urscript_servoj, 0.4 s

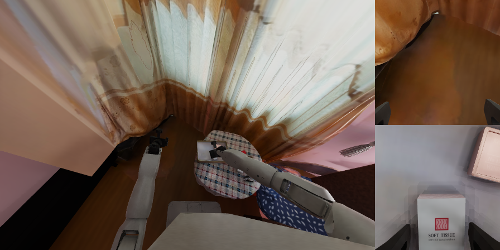R joints -28 -35 69 71 -77 -36 -27, 535 -172 34, 29 8 -95, 24 -97 0, 56. L joints -6 10 -1 -96 -1 41 1, 588 289 218, 76 7 -65, -5 -99 -17, 89. Torso joints -275. Base. Camera 162 60 966, 60 1 -80, 1 -100 0
servoj([-0.4962, -0.6070, 1.2057, 1.2443, -1.3358, -0.6224, -0.4645]) # right
rq_move(97) # right
servoj([-0.1074, 0.1697, -0.0137, -1.6811, -0.0166, 0.7160, 0.0199]) # left
rq_move(2) # left
set_torso([-0.275])
set_base([0.000, 0.000, 0.0000])

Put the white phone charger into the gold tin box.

servoj([-0.4972, -0.6575, 1.1744, 1.3703, -1.3771, -0.6748, -0.5213]) # right
rq_move(95) # right
rq_move(1) # left
